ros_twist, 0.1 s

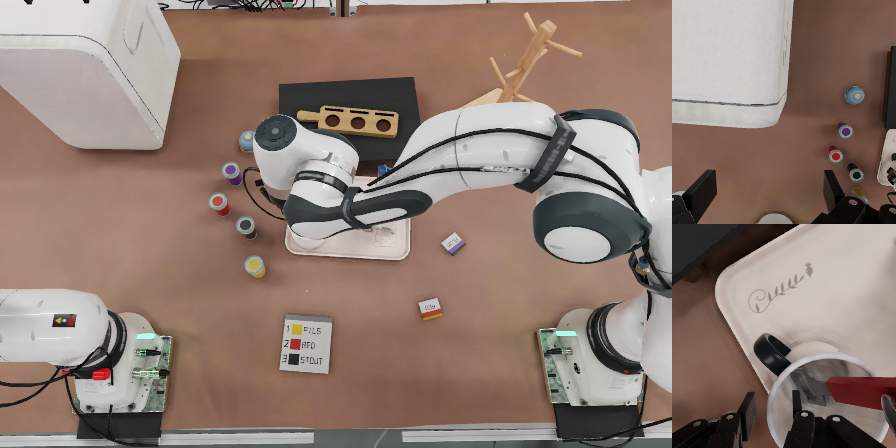R 292 141 83, 0 1 -100, -49 -87 0, 35. L 507 485 501, -5 3 -100, 3 -100 -3, 88. Camera -96 26 1037, 35 1 -94, -1 -100 -2

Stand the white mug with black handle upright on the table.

right_twist: {linear: {x: -0.003, y: 0.002, z: -0.003}, angular: {x: 0.00, y: 0.00, z: 0.00}}
right_gripper: {position: 0.000}
left_twist: {linear: {x: 0.000, y: 0.000, z: 0.000}, angular: {x: 0.00, y: 0.00, z: 0.00}}
left_gripper: {position: 0.088}
